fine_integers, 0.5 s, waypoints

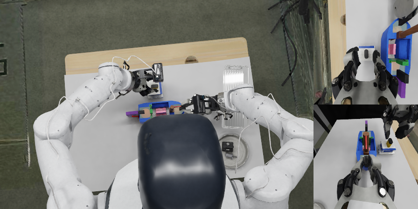R 321 -96 99, -1 94 -34, 100 1 -1, 11. L 427 8 95, 2 -65 -76, -100 -2 0, 37. Camera 93 29 1625, 16 -1 -99, -9 -100 0
32092,-9568,9873,-14595,-14616,-10151,1064,42694,790,9463,18336,-17961,6779,3741

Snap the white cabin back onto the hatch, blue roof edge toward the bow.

32092,-9549,9875,-14594,-14627,-10157,0,42606,886,6445,18385,-18001,6738,3758
